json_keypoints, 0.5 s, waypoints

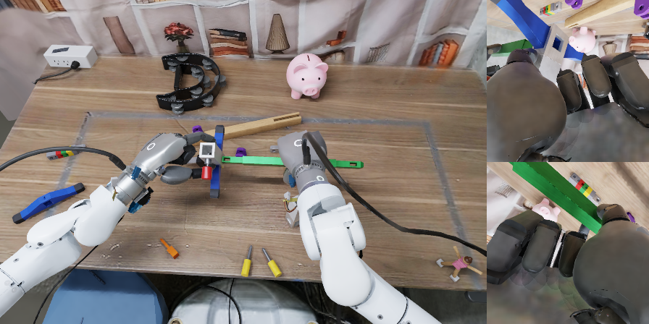R 515 -93 147, 34 -12 -93, -94 4 -34, 16, tips -34 -152 231, -34 -176 231, -9 -140 134, 11 -142 126, 27 -153 114. L 518 82 156, 21 -79 -58, 93 -1 36, 31, tips -40 149 227, -40 189 228, -13 148 138, 9 151 137, 24 157 119. Camera 111 -3 786, 53 2 -85, 3 -100 0
{"right": {"points": [474.3, -78.6, 258.7, 531.5, -93.4, 152.8, 498.1, -92.1, 140.5], "thumb": [-33.8, -152.2, 231.3], "index": [-34.1, -175.9, 231.4], "middle": [-8.6, -139.9, 134.0], "ring": [11.1, -142.1, 126.2], "little": [27.1, -152.7, 113.8]}, "left": {"points": [493.0, 176.4, 224.9, 541.8, 81.4, 164.6, 494.6, 82.1, 146.5], "thumb": [-40.0, 149.1, 227.5], "index": [-40.1, 188.7, 228.3], "middle": [-13.0, 148.4, 138.3], "ring": [9.0, 150.8, 137.3], "little": [24.0, 157.3, 119.4]}}

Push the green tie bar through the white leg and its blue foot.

{"right": {"points": [477.9, -62.2, 256.9, 525.6, -77.0, 147.3, 506.7, -76.5, 140.8]}, "left": {"points": [492.8, 175.1, 225.7, 526.8, 80.9, 158.8, 508.1, 81.4, 151.6], "thumb": [-40.0, 149.0, 227.5]}}
